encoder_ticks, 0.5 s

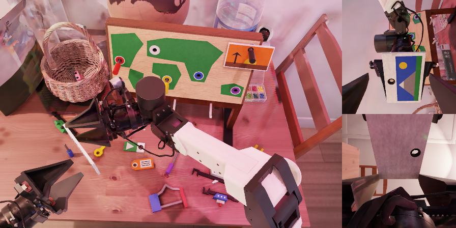R joints 44 123 98 24 -64 85, 291 191 291, -31 95 0, -5 -2 100, 67. L joints -1 17 23 -1 44 91, 202 181 294, 71 -70 3, 7 2 -100, 85. Camera 0 4 849, 52 -3 -85, -1 -100 3
2545,3446,3163,2316,1317,3015,67,2040,2247,2305,2038,2550,3088,85

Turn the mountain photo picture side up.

2546,3439,3164,2321,1319,3016,27,2041,2247,2305,2038,2549,3088,86
